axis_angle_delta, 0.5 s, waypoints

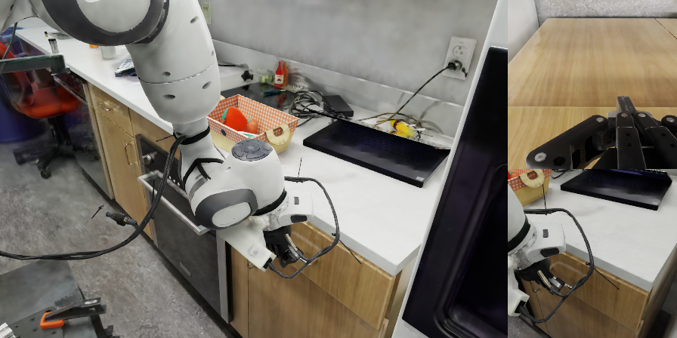R 605 11 75, 29 2 -96, -8 100 -1, 0. Camera 179 -447 695, 51 69 -51, 81 -59 0

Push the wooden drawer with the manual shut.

position: 3.8 0.3 -0.1; rotation: 0.71 -0.66 0.23 0.6; gripper: 0.0
